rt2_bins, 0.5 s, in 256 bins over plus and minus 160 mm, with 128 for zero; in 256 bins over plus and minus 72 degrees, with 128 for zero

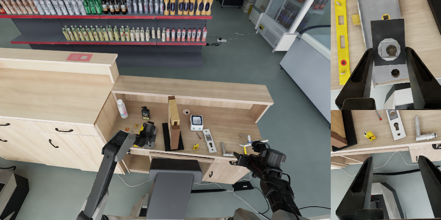R 251 -346 331, 77 10 -63, -8 -96 -26, 51. L 489 124 102, 64 -7 -76, -22 -97 -10, 36. Camera -59 5 1013, 65 1 -76, 1 -100 0

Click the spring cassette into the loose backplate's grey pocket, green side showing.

0 139 166 132 154 148 137 135 106 113 162 132 106 102 255
